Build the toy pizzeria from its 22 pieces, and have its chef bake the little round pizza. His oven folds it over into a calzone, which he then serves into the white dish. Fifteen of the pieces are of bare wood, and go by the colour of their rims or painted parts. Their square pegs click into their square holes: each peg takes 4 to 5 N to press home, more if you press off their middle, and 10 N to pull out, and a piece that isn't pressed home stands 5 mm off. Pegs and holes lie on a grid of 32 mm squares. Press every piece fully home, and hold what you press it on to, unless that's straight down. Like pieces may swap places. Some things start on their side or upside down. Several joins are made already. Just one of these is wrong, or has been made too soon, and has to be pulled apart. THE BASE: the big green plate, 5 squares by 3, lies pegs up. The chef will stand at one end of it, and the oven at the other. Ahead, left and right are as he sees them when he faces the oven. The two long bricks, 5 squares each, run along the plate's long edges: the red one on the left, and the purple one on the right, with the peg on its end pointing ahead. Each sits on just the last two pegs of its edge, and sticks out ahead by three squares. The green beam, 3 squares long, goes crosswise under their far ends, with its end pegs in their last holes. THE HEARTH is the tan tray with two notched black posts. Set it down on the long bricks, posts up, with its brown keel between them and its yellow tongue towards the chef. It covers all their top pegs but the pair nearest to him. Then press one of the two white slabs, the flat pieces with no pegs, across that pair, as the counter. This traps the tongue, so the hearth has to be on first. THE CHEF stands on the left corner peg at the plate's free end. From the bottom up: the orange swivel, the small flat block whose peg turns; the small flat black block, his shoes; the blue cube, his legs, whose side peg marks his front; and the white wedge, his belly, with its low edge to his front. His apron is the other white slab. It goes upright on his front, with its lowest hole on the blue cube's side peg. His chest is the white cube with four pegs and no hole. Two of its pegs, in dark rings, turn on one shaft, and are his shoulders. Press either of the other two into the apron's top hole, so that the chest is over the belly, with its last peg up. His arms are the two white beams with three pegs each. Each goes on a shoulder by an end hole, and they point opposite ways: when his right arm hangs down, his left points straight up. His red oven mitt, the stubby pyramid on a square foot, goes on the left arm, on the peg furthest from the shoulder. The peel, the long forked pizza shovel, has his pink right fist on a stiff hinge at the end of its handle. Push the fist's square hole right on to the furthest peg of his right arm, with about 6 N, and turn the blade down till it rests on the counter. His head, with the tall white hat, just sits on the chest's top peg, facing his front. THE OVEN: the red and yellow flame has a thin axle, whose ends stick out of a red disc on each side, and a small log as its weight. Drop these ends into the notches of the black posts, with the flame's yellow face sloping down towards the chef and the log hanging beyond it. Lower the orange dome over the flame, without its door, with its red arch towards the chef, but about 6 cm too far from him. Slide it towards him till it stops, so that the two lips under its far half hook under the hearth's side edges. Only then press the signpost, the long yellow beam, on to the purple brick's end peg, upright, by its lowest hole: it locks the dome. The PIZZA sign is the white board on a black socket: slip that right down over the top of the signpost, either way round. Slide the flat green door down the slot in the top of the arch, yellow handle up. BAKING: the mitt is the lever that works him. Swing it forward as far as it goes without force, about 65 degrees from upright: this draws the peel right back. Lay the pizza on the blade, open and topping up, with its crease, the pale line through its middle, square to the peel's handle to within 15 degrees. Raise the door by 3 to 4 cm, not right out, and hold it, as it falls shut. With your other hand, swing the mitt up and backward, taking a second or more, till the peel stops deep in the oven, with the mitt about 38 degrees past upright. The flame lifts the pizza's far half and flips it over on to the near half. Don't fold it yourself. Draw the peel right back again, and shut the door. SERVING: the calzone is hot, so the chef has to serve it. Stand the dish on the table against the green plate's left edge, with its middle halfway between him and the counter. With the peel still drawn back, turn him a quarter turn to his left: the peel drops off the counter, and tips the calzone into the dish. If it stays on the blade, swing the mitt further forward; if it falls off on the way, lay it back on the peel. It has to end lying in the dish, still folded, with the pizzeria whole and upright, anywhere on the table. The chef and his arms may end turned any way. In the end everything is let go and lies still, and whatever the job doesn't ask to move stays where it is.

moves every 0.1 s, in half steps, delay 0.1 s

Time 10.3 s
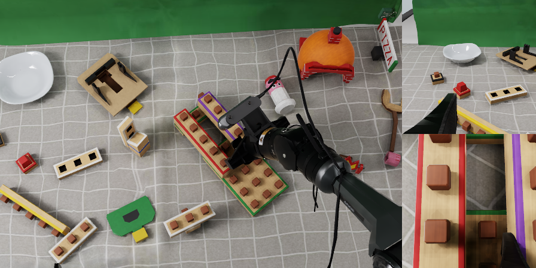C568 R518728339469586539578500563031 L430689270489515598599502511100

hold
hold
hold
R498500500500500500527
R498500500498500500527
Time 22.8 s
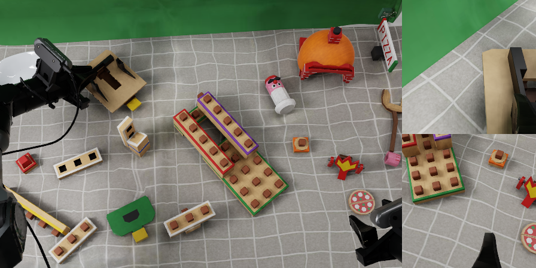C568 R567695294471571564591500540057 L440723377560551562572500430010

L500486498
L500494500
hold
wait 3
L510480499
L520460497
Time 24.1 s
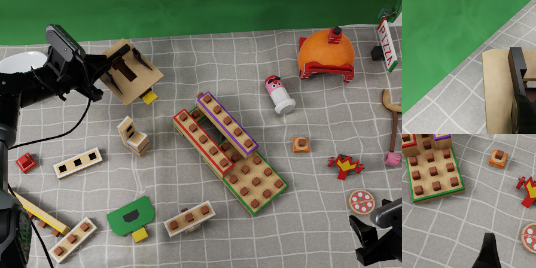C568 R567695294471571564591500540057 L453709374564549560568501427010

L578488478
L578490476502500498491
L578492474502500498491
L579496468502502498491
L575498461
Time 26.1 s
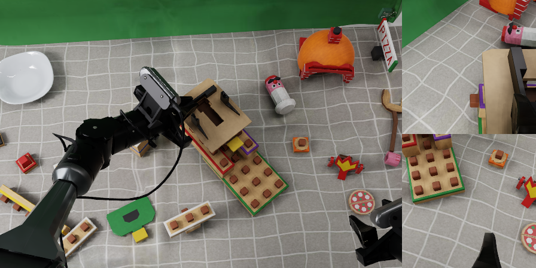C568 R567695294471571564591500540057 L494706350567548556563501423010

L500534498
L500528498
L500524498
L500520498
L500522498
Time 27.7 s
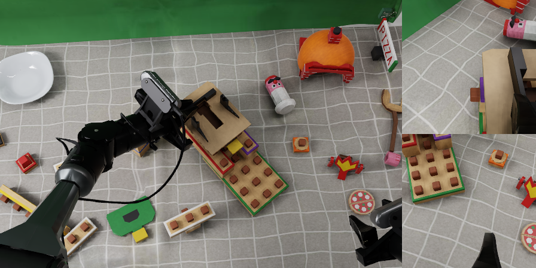C568 R567695294471571564591500540057 L494710349567549556564501423010

L500508500
hold
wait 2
L500504500
L502508500500502500491
L502512500
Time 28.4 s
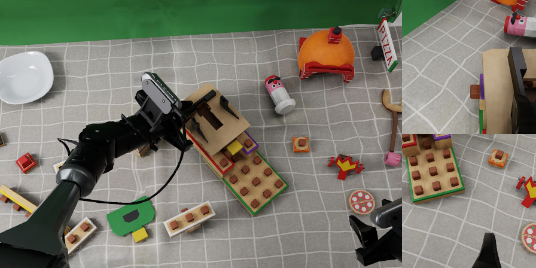C568 R567695294471571564591500540057 L494711350566550556564501423010

L500514500
L500514500
L500514498
L500514498
L500516498
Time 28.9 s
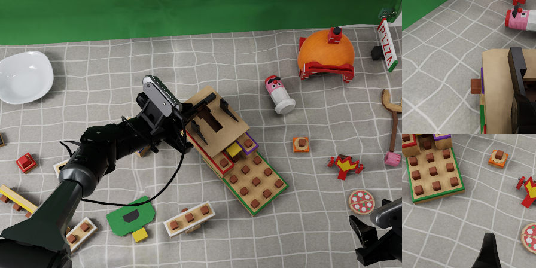C568 R567695294471571564591500540057 L494714350566550556564501423010

L502512500
L500510500
L500508500
L500506500
hold
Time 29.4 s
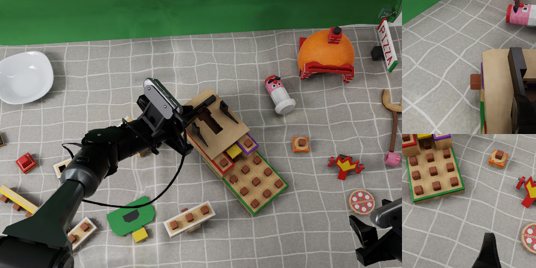C568 R567695294472571564591500540057 L494716350566550556564501423010

L500504498
hold
hold
L500504498
L500504498
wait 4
L500502498498500500514
L500502498498500500513
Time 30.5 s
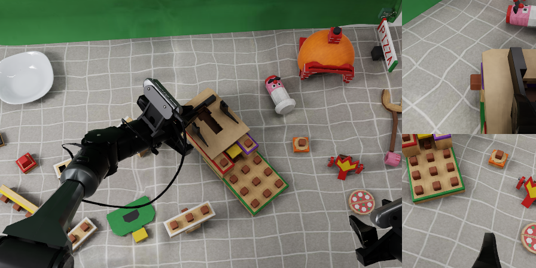C568 R567695294472571564591500540057 L494716350567549556564501423012

L500502500500500500509
hold
hold
hold
L485490487
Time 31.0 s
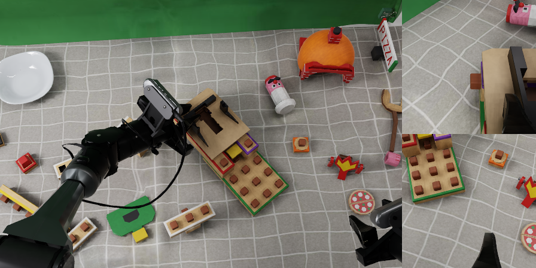C568 R567695294472571564591500540057 L494717350567549556564500423022

L472480476
L458462467502504502500
L448450464504506502500
L431436459505514508500
L419428452503520512500
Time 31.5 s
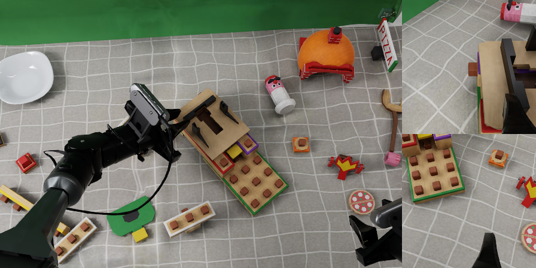C568 R567695294472571564591500540057 L486710344568549554562501421022

L415442450501520516500
L419460450497516520500
L425472454494514522500
L423492460490512523500
L418504466488510525500
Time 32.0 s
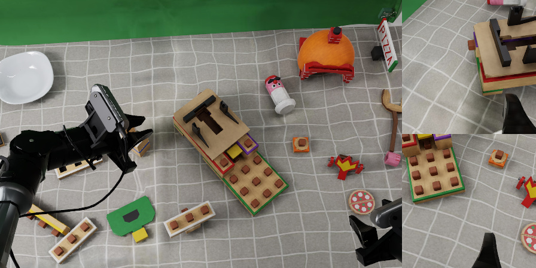C568 R567695294472571564591500540057 L470702334568559544550506414022

L414512472488506527500
L415522482488504527536
L417530488488504525536
L418536494488504525521
L418548496486504523500
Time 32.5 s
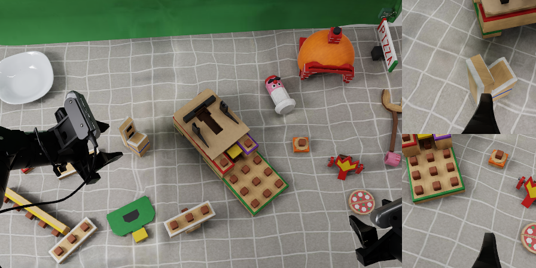C568 R567695294472571564591500540057 L456707330560571535545506411056

L420554498486502523500
L424554498486502521500
L446536502491500515500
L452530500491500513500
L454526501493500514500
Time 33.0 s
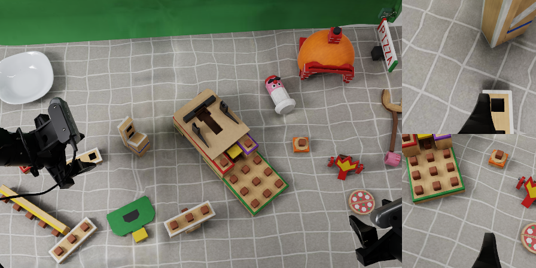C568 R567695294472571564591500540057 L442717329552581526542502409057

L454526499493502514500
L456524499493500512500
L462520499495500510500
L472512502497500508500
L482512505498500506500
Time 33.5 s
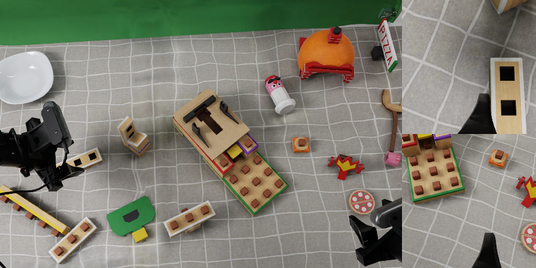C568 R567695294472571564591500540057 L435722328548585522541500409057

L489514507
L491516507
L493516508
L493516510502498506500
L491514509502498506500
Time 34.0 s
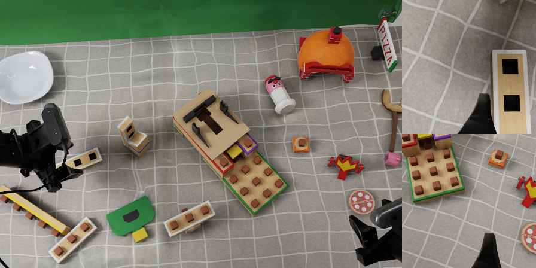C568 R567695294472571564591500540057 L435725328548586520541498409057

L491510509504498506500
L491506507504498506500
L491504507504498506500
L494504506502500506500
L494504506
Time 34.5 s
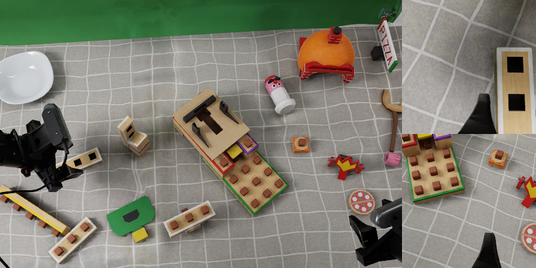C568 R567695294472571564591500540057 L435725328547586520541499409057

L494504506
L494502506
L494502506
L494502506
L493502508
L493502508
L493502508
L493502508
L493500508504500504500
L495500508
L496500506
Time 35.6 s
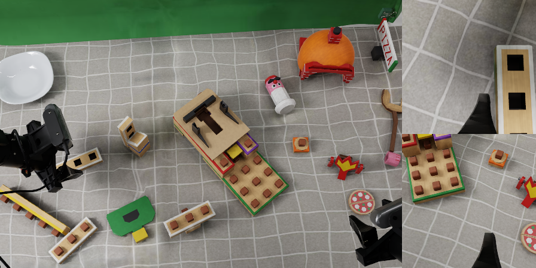C568 R567695294472571564591500540057 L434726328547586520541499409057

L496500506
L496500506
L498500504
L504510506
L507518509
L510520507
L510522505
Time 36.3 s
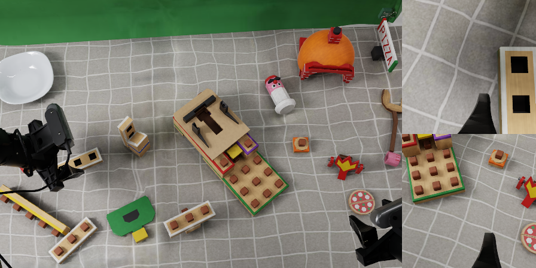C568 R567695294472571564591500540057 L435727329546587520541500409057

L510520505
L510520505
L510518505
L508514505
L508512505
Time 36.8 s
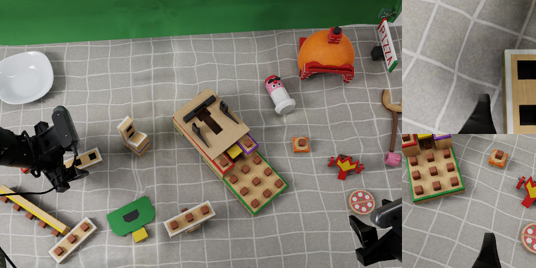C568 R567695294472571564591500540057 L437731330545587520541500409057

L508512505
L506510504
L504506502
L502504502
hold
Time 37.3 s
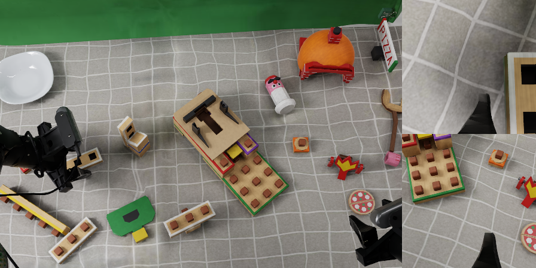C568 R567695294472571564591500540057 L437732330545587520541500409057

hold
hold
hold
hold
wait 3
L500500498500500500461
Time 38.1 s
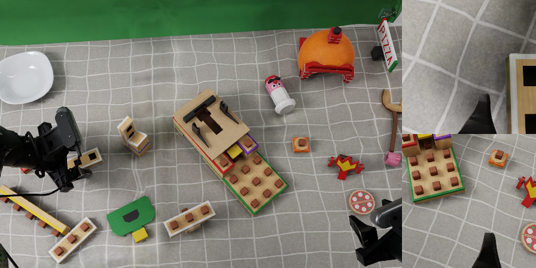C568 R567695294472571564591500540057 L437733330545587521541500409057

L500500498500500500461
L500500500500500500476
L500498500500500500488
L500498500500500500488
L500498500500500500488
L500490500
L500484500
L500466500
L500450500
